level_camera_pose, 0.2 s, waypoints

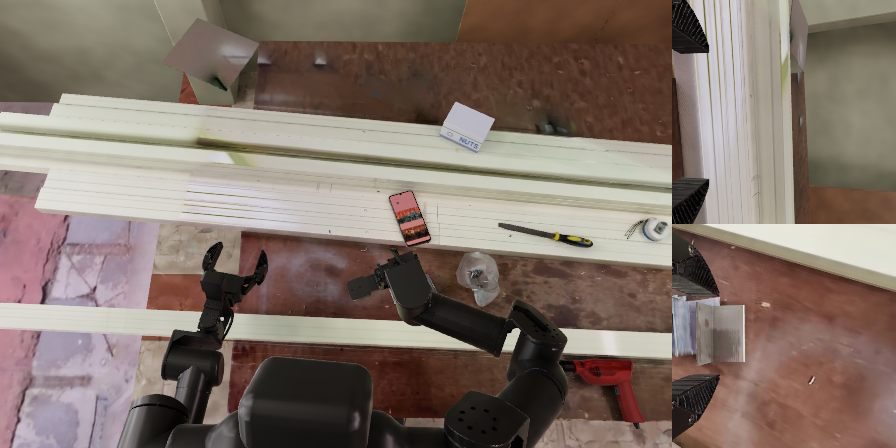R 179 1262 315, 15 99 6, -31 -1 95, 69. L -239 1168 408, 20 26 94, 98 -1 -20, 105. Camera 1298, 0 93 37, 100 0 0
R545816329515599506469499595069 L440792352520526594598499480105

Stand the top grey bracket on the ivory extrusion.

R545818329515599505469499595070
